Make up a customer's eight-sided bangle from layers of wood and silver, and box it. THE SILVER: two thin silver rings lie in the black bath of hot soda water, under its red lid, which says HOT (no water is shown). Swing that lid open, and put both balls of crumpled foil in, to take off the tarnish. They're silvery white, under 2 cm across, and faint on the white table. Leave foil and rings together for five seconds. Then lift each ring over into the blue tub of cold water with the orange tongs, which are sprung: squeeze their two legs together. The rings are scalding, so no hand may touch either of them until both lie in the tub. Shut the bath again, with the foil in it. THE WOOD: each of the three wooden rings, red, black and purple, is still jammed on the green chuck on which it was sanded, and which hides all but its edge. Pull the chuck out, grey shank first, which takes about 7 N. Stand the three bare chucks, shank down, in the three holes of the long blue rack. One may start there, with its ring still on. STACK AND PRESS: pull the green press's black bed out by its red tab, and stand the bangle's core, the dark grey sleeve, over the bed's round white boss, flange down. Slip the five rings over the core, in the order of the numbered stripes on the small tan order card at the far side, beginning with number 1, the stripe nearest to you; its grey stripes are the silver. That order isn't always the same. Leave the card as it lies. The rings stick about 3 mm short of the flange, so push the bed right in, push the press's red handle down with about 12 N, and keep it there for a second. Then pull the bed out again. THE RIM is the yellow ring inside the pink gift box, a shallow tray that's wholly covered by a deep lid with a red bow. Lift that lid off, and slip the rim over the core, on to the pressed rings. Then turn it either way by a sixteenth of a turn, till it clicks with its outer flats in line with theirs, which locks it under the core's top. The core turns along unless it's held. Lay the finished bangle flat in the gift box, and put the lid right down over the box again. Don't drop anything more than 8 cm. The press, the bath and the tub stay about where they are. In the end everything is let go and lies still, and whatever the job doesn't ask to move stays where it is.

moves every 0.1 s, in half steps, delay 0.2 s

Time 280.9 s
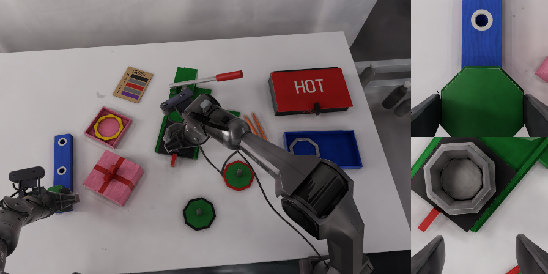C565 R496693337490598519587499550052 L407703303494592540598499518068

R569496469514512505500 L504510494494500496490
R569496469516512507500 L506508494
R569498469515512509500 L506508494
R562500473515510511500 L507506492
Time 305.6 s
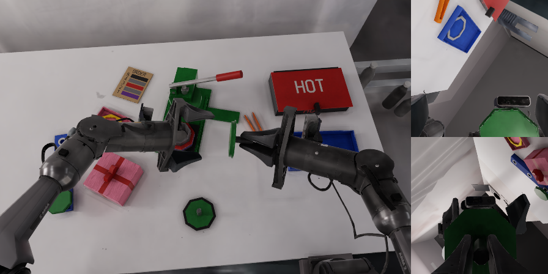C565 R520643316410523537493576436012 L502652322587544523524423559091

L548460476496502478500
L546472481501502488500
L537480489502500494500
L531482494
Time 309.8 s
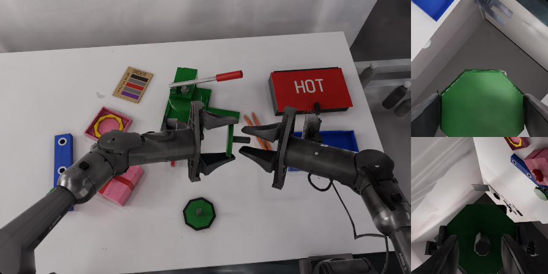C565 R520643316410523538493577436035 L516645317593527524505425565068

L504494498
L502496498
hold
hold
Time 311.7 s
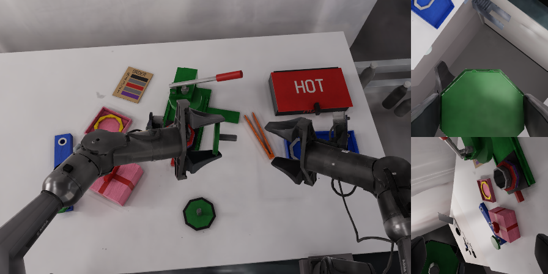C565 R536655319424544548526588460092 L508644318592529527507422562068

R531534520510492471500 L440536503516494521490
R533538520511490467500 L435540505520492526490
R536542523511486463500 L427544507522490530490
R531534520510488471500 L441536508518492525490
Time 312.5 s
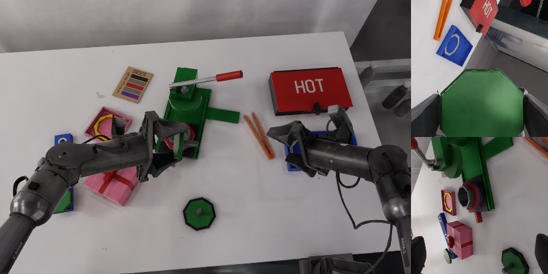C565 R544667323434561544555579474092 L489652319581544539524415547068

R533538520509482467500 L427544511518490533490
R529532518506484472500 L439538509514492527490
R531534518506482470500 L435540509514492531490
R533538520506478468500 L427544511513492535490
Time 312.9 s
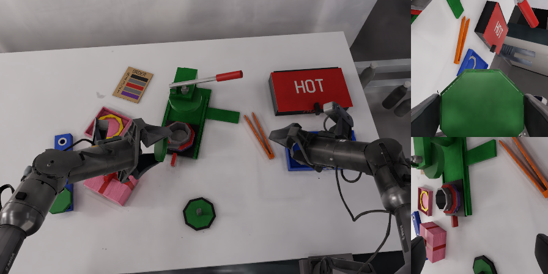C565 R548672326440568542569570483092 L479657319572552546535415540068

R527534518506482472500 L435538509512492529490
R529534518506480472500 L431540509512494533490
R531536518506476470500 L425544510511494537490
R527532518506478474500 L435538509508494531490
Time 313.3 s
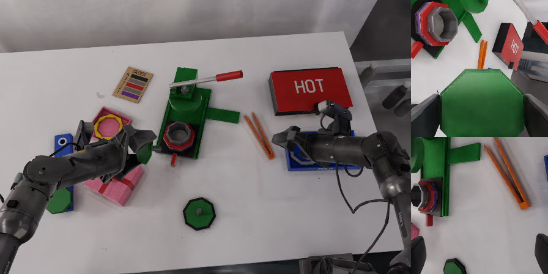C565 R551678328446575539579560493092 L469662320562559552547419535068

R529534518506478472500 L429542509508496533490
R529536518506476470500 L423544508507496537490
R527532518506478474500 L431538507506496533490
R529532518506476474500 L427540507503498534490
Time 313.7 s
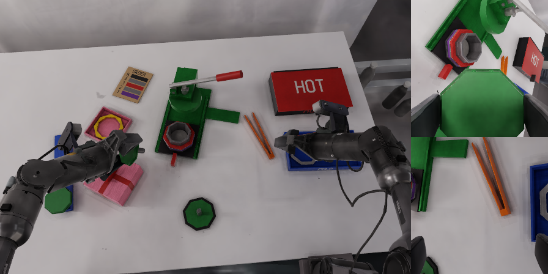C565 R555683330452580535587550505092 L459667322551566556560427532068

R529534520504474472500 L421544506503498538490
R527530518504476476500 L429542505501498534490
R529532518504474476500 L425546506499500534490
R531534518504472474500 L419550508495502536490
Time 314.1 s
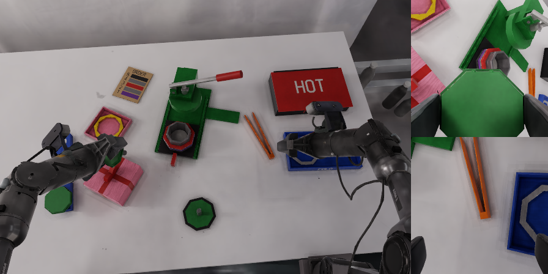C565 R558688332458585531591538518092 L448671322538572558573438530068

R527532518504476476500 L425548506495502534490
R529532518504474476500 L423550506493502534490
R529534518504472474500 L417550508491504535490
R527530516504474476500 L423548506491504533490
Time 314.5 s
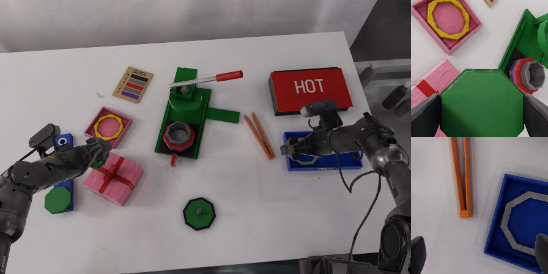C565 R562693333464589527591527532092 L437677323525578557583452529068

R529532518504474476500 L421546506489506533490
R529532520504472476500 L417544510489508535490
R527530518502472478500 L423540510492508531490
R527530518502472478500 L421542510490510531490
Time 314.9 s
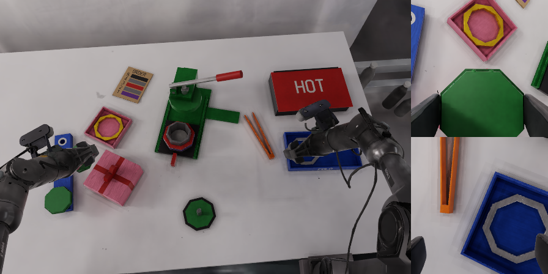C565 R565698335470592524588516545092 L426683323513584552591468528068

R527532518501472480500 L419542508490510531490
R527530518501472480500 L421542508488510529490
R525526516503476482500 L435544507490508523490
R521522516503480484500 L451544506493506518490
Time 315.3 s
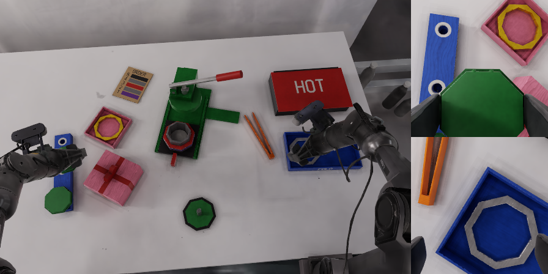C565 R568702337475595521582509557092 L416688324504588548596483524068

R519518513501484488500 L464542503495506514490
R515514513501486490500 L470538502495504510490
R513512511501488492500 L476536500495504508490
R513510509501490492500 L478534496496502506490
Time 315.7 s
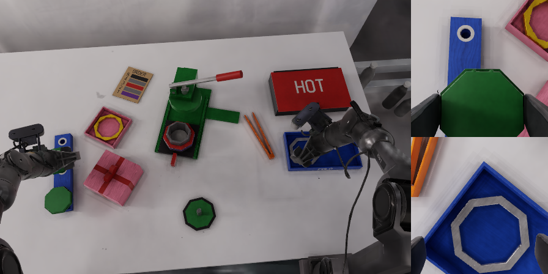C565 R570706338480596519575503567092 L408694326496590544598494520068

R513510509501492492500 L480532497496502506490
R513510511501494492500 L482532495496500506490
R513510511501494492500 L484532495496500504490
R511508511500494494500 L484530495496500504490
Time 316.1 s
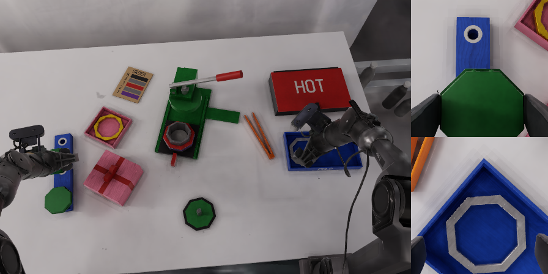C565 R571707338481596518571501570092 L405697326495590543598498517068

R509506509500494494500 L486526493
R507506509500496496500 L490520493
R508504507 L493518491
R508504507 L494518494
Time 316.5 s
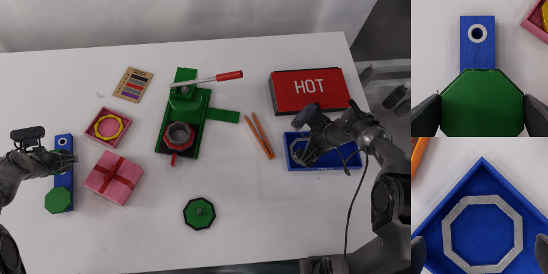C565 R572707339482597518570500571092 L404699326494590543599499516068

R508504507 L494518494
R508504507 L494516494
R504502504 L494514494
L496508496
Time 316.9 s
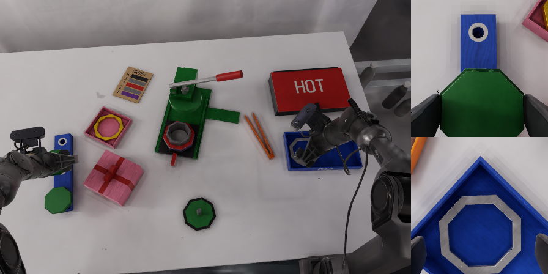C565 R572708339483597518569499572092 L404700326493590542599500517068

L498504498
hold
hold
hold
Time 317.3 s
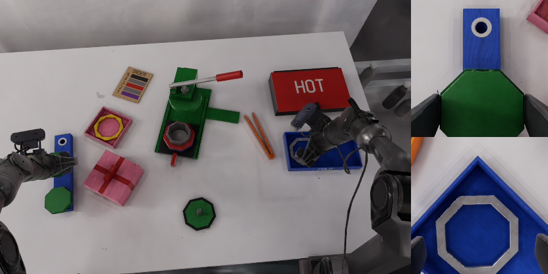C565 R573708340483597518569499573092 L403701325493591542599500517068

R502506498498500500500
R502514494496498500500
R501518492494498500500
R501520492492498499500
R499524490492498501500
R499524490490500501500
R498520498498500500500
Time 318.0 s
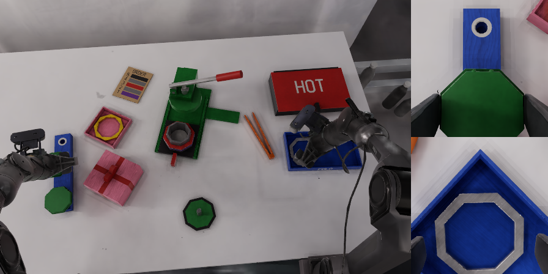C565 R573711339483598515568501573092 L403701325493591542599500517068

R497516508506500500500
R497510508508500501500
R496508500
R495506492
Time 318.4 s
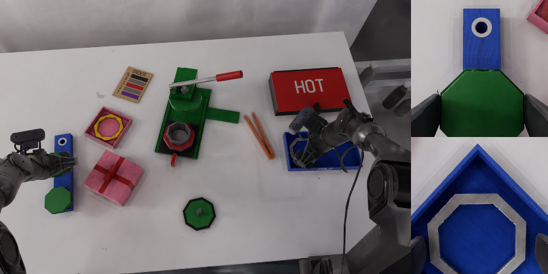C565 R573714340484598515568500573092 L403701325493591542599500517068

R495506490
R495506490496500502478
R495506490496502502478
R497504492498502502489
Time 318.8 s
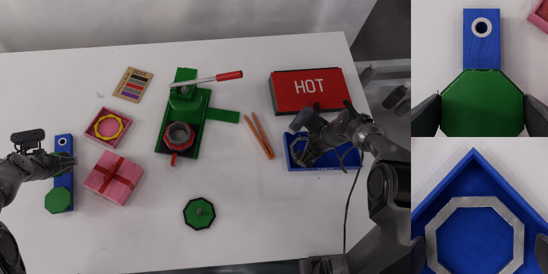C565 R573714340484597516568499574087 L403701325493591542599500517068

R499504492498500502490
R499504492498500502490
R497504492
R497504492
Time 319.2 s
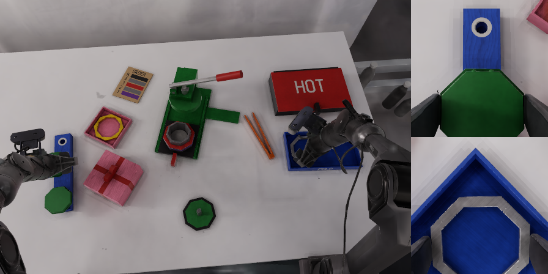C565 R573714340484597516567499574081 L403701325493591542599500517068

R497504492
R497504492
R492474493
R488446495
R484420497
R462422501500504500490
R440436500
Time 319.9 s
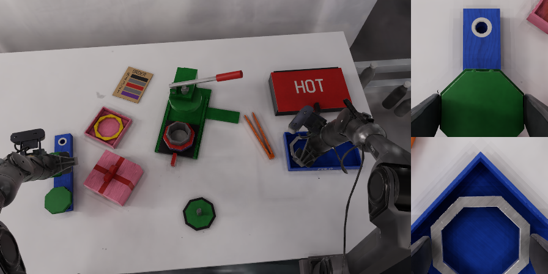C565 R572711340483597516568500573081 L403701325493591542599500517068

R426452496500506498490
R420462496502506498490
R418470498504506500490
R418474498504508500490
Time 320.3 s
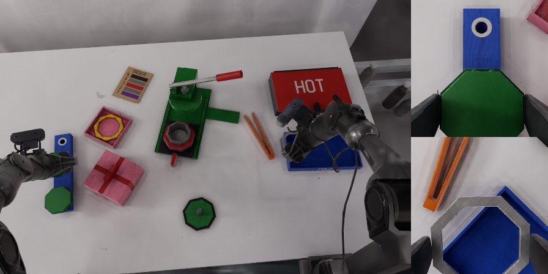C565 R561703339483597515569501572081 L403701325493591542599500517068

R446478502504506500490
R445476506506506500490
R435474509508506503490
R419474508508506503490
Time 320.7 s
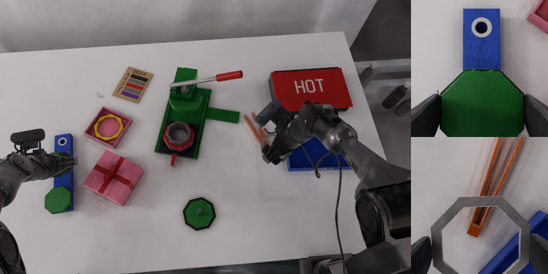C565 R549701337483598514572502570081 L403701325493591542599500517068

R443478510508506503490
R443480514506506502490 L500504500498500500490
R435482517506506502490 L500510498
R419482516506506502490 L502512498496500498490
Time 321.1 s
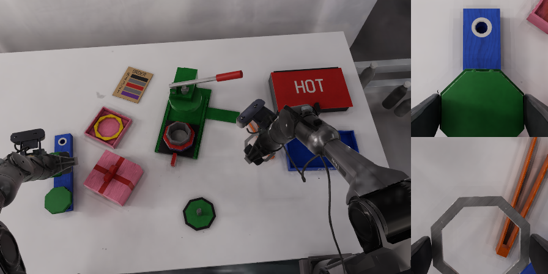C565 R538699336482597516573502568081 L403701325493591542599500517068

R441486512504504500490 L502510498
R443486514504506500490 L502508498496500500490
R435484517504506502490 L502508498
R420482518502508502490 L502510498496500500490
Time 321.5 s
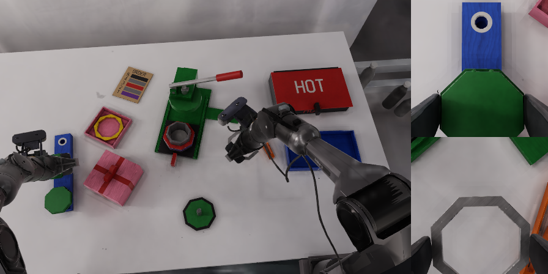C565 R526698337481597518575502567081 L403703325494592540599499517068

R443486514 L500508498
R445486514502506500490 L500510498
R439486517502506500490 L502510496496502500490
R424482522504508500490 L502510496
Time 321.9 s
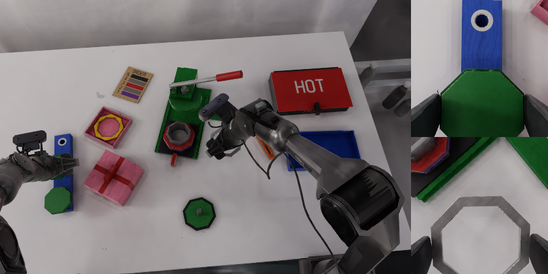C565 R515697339480596519577503564081 L403704325494592539598499518068

R445484516 L502508498
R445484518504506500490 L502506496496502500490
R440484522504508502490 L502506496
R434482523504510502490 L502504496
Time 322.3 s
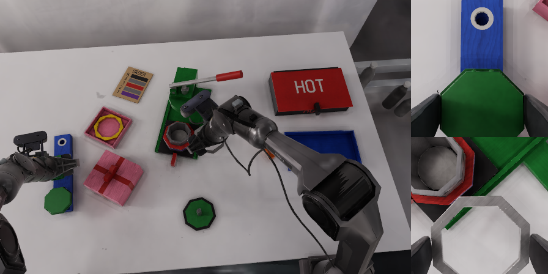C565 R503697342480596520578503562081 L403705325494592538598499518068

R445484518504508502490 L502504498
R455490515504506500490 L502504498
R463496513504506500490 L502504500502502500490
R469498516504506500490 L500504502
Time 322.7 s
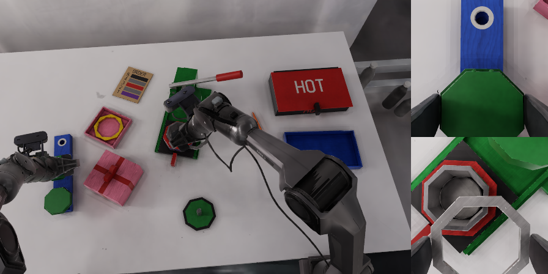C565 R493696344479595522580504559081 L403705324494592538598499518068

R473496514504506500490 L500504502504500502490
R479494512504504500490
R483492511 L500502502506498502490
R483492511504504500490 L500500504506498500490
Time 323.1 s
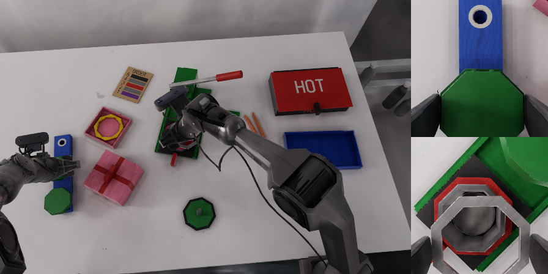C565 R488698346479595523582504557081 L403706324494592538599500516068

R483490509504504500490 L500500504506498500490
R485492509504504500490
R487490509
R493488508
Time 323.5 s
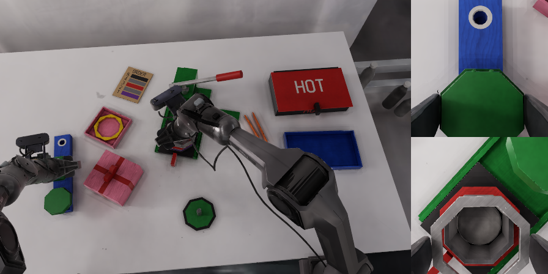C565 R485699347479595524583504556081 L403706325493591540599500517068

R497488508
R500486506
R502486506
R502486506
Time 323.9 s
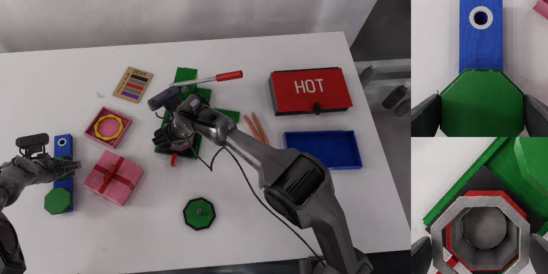C565 R483699347479595524583504555081 L403706325493591540598500517068

R502486506
R500488506
R500492504
R500494502
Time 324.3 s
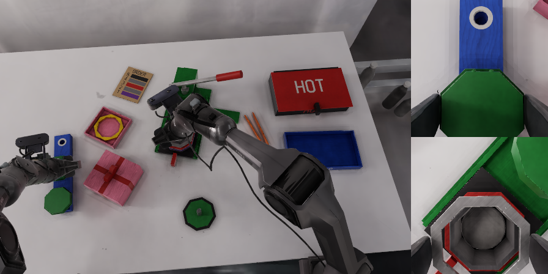C565 R483698347479595525583503555081 L403706325493591541598500517068

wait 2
R502500502500502502490
R506500504500504502490
R506502504
R506504504
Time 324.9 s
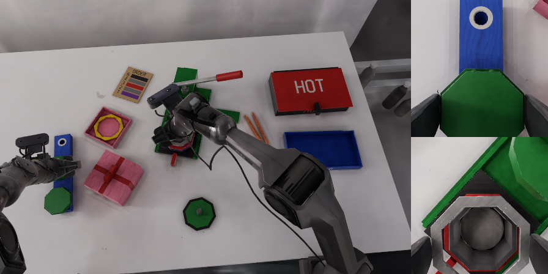C565 R483698348480595526584503555081 L403706325493591541598500518068

R506508504500502500490
R506512502
R506516502498502498490
R506520502
R506524502498502496490
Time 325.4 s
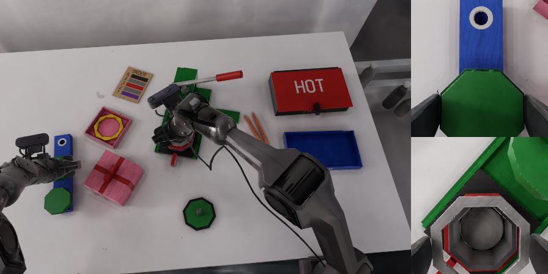C565 R484698348480595526584503554081 L403706325493591541598500518068

R506528502
R504524502496500498490
R498520502
R494518506
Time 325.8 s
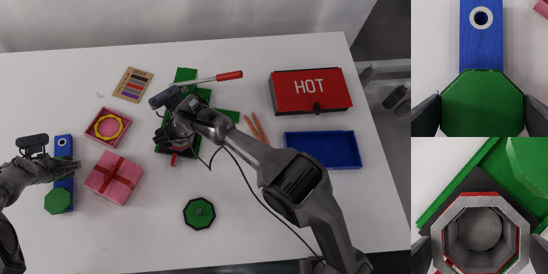C565 R484700348482595525584502553081 L403706325493591541598500518068

R496522506494500496490
R498522504490500493490
R500520500489500491490
R500516498489500491490
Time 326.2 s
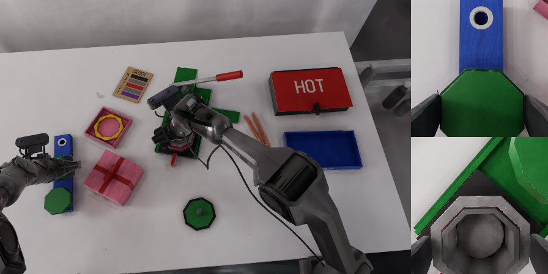C565 R483702349483595524585502553081 L403706325493591541598500518068

R502512498492500495490
R500510498
R500508498
R500508498
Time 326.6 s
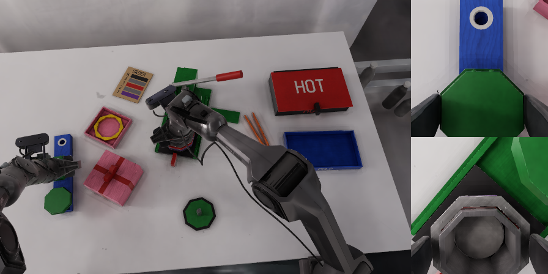C565 R483703349487597520585500553081 L403706325493591541598500518068

R500508498
R502508498
R502504500
hold
hold
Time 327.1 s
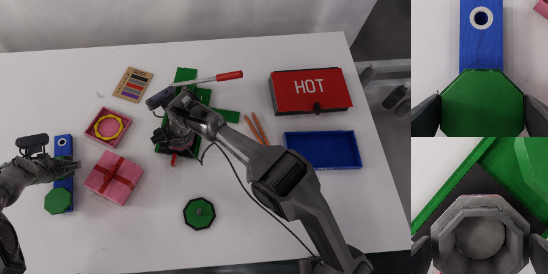C565 R483704349487597520585500553081 L403706325493591541598500518068

hold
hold
R500500500500500498514
R500500500500500498512
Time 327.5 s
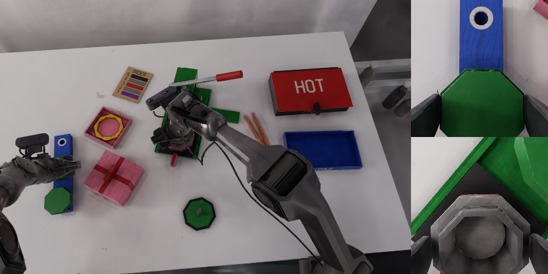C565 R483704349487597519585501553081 L403706325493591541598500518068

R500500500500500500507
hold
hold
hold
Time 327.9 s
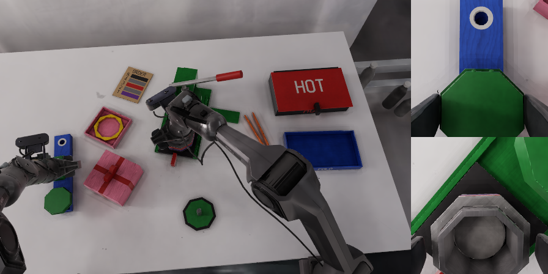C565 R483705348487597519585501553092 L403706325493591541598500518068

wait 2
R505474486500504498500 L500500500502500500516
R508448471500510496500 L500500500502500500516
R509440467500510496500 L500500500500500500511
R514454445502516494500
R519478427503520492500
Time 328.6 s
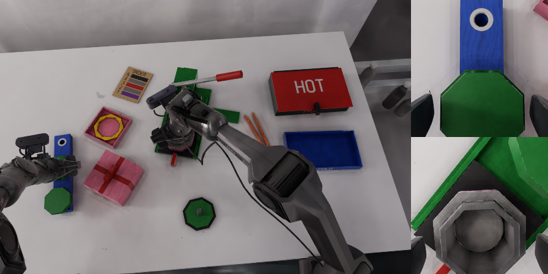C565 R484701347488597519586501551092 L403706325493591542599500517082

R520492423504522494500
R516498427508520497460 L512472499500500496500
R513500431510518499460 L522444498501500490500
R515502431510516501460 L530422500501498488500
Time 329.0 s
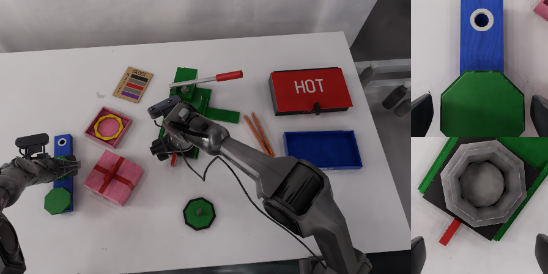C565 R487697335495598520591496541085 L403706325493591541598500518083

R510500453510512501478 L522438502501500492500
R510500453510510503491 L532444500501500486500
R512500447512510505500 L546442497501500482500
R515502433512510505500 L560432499502500476500
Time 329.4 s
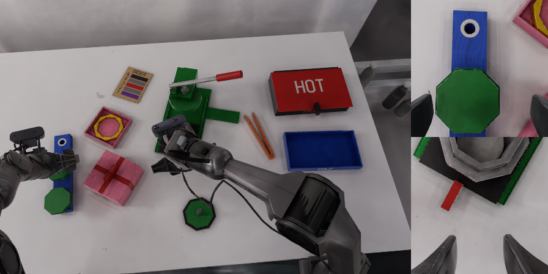C565 R490698324498597524594494533038 L407697325497591542598494519083

R508500450510506505500 L548448502503498480500
R508502450510506507500 L550448502502500476517
R510502445510506507500 L558442502502502474517
R515504437509506509500 L564436501500504470508
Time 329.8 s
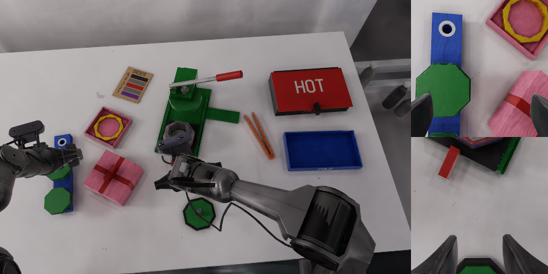C565 R493699315498596528596493528037 L414688324506591542597484519087

R510502449508504507500 L554448500500502476500
R507502458507502509500 L546454501500502480500
R507500464507500509500 L542458501499504482500
R507500466505500508500 L538460501499504484500
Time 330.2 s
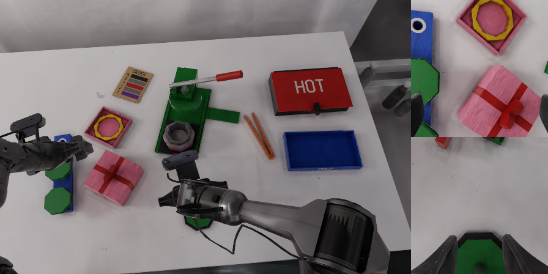C565 R495700305497595531597495524037 L422680324519589541594472518099

R504500470506500506500 L534464501501504484500
R502498474504498506500 L530470500501504486500
R504498478504498504500 L526474502501504490500
R503498482504498504500 L522474502501504492500
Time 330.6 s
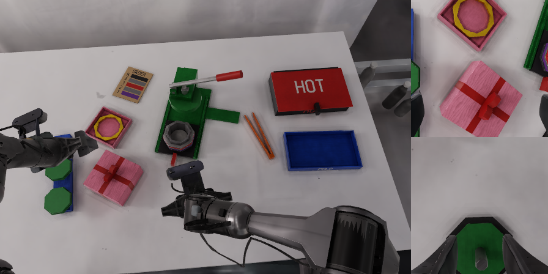C565 R496700300494594534597498523037 L427675324526588540592465517099

R503500484 L522476502501502492500
R501500484504498504500 L522476502501502490500
R501500482504498504500 L522476502503502490500
R501498488 L518480501503502492500
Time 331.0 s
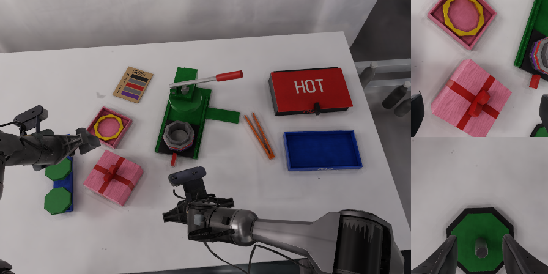C565 R497701298493594534597499522037 L429673324530587539591462517099

R500498494 L512484503
R500496498 L510488503
L508488503
L508490503
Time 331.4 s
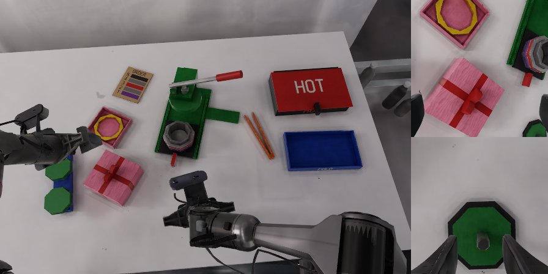C565 R497701296492593535597500522037 L430672324532586539590459516099

L508490503
L506490502
L504494500
hold
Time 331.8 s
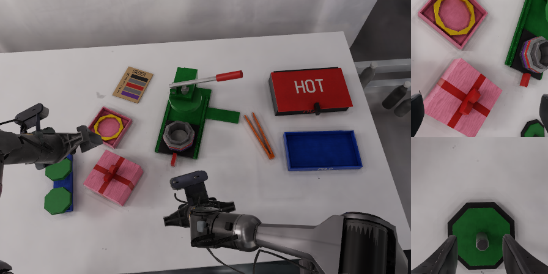C565 R497701296491593535597500523037 L431671324533586539589458516099

hold
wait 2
R502526500
R502550500
R502558500
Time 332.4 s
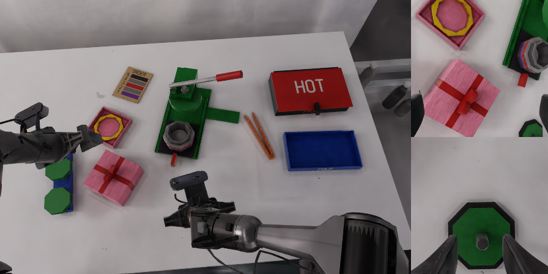C565 R497701296491593536597501523037 L431670324533585540589458516099

R502556500
R502536500
R500522500
R502512500
